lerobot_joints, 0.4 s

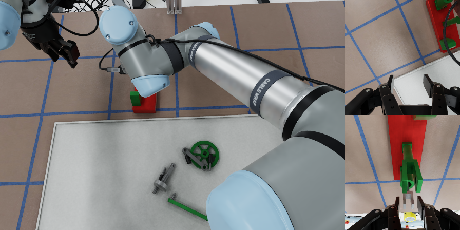R joints 120 -48 72 -142 -107 -151, 706 104 143, 51 -2 -86, 4 100 0, 35. L joints -84 -104 -90 -75 91 30, 599 304 237, 0 0 -100, -42 -91 0, 57. Camera 176 -4 792, 41 2 -91, -2 -100 -4
{"right_j1.pos": 120.2, "right_j2.pos": -47.7, "right_j3.pos": 72.3, "right_j4.pos": -141.6, "right_j5.pos": -106.7, "right_j6.pos": -151.1, "right_grip.pos": 40, "left_j1.pos": -84.4, "left_j2.pos": -103.6, "left_j3.pos": -89.6, "left_j4.pos": -75.5, "left_j5.pos": 90.6, "left_j6.pos": 30.0, "left_grip.pos": 65}

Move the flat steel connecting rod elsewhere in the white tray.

{"right_j1.pos": 120.5, "right_j2.pos": -57.9, "right_j3.pos": 76.3, "right_j4.pos": -134.9, "right_j5.pos": -105.0, "right_j6.pos": -155.0, "right_grip.pos": 40, "left_j1.pos": -84.4, "left_j2.pos": -103.6, "left_j3.pos": -89.6, "left_j4.pos": -75.5, "left_j5.pos": 90.6, "left_j6.pos": 30.0, "left_grip.pos": 65}
